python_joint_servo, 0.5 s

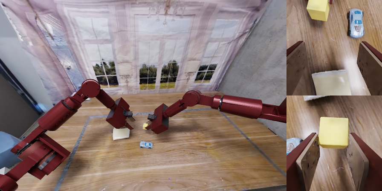R joints 26 83 -17 -63 119 46 -33, 614 -42 90, 13 55 -82, 98 -21 1, 24. L joints -6 95 -44 -61 -74 91 40, 605 54 116, -5 -58 -82, -100 10 0, 46. Base. Camera 266 -2 569, 80 -1 -60, 1 -100 3
right.servo_j([0.456, 1.446, -0.296, -1.091, 2.075, 0.800, -0.585])
right.gripper.move(0.024)
left.servo_j([-0.113, 1.666, -0.766, -1.069, -1.289, 1.591, 0.690])
left.gripper.move(0.046)
base.move(0.000, 0.000, 0.000)

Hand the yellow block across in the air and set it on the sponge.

right.servo_j([0.424, 1.526, -0.237, -1.017, 2.100, 0.881, -0.702])
right.gripper.move(0.011)
left.gripper.move(0.045)
base.move(0.000, 0.000, 0.003)
